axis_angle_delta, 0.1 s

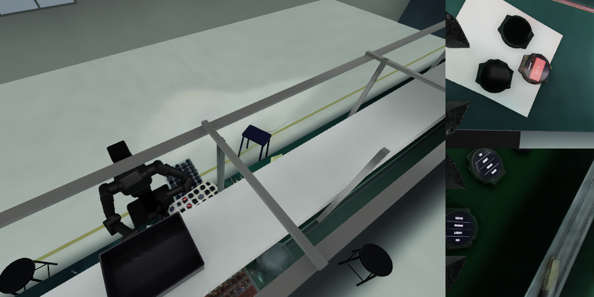R 521 -117 39, 47 34 -81, 58 -82 -1, 79. L 243 16 66, 4 -41 -91, -99 -12 1, 65. Camera 1167 133 2054, -53 34 -78, 54 84 0

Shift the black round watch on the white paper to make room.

right position: 0.6 0.7 -0.4; rotation: -0.63 0.61 0.48 0.7; gripper: 7.8
left position: 0.0 -4.2 -1.7; rotation: 0.36 -0.07 -0.93 11.0; gripper: 6.4
